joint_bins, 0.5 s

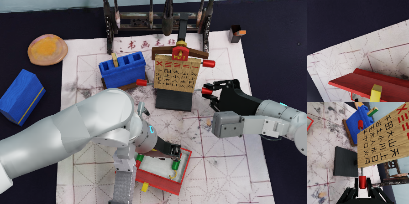R joints 54 57 -83 -100 12 6 5, 504 -95 99, 62 62 -48, 69 -15 71, 15. L joints -72 33 91 -97 31 -36 -54, 369 5 61, 0 -37 -93, 25 90 -36, 23. Camera 164 52 808, 41 -3 -91, -6 -100 0

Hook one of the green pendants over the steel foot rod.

128 128 128 128 128 128 128 0 126 123 133 122 139 130 121 84
